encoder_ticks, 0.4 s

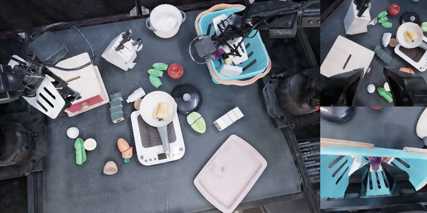R joints -36 -7 40 -7 50 -46, 189 -240 77, 14 2 -99, 95 26 14, 29. L joints 5 -31 34 14 65 -37, 74 205 232, 25 -35 -90, -78 -63 2, 37. Camera -124 20 702, 24 -5 -97, -17 -99 1
1642,1968,2508,1970,2617,1525,29,2110,1696,2437,2208,2786,1622,37

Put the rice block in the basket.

1642,1994,2514,1966,2613,1528,45,2110,1696,2437,2208,2786,1622,35
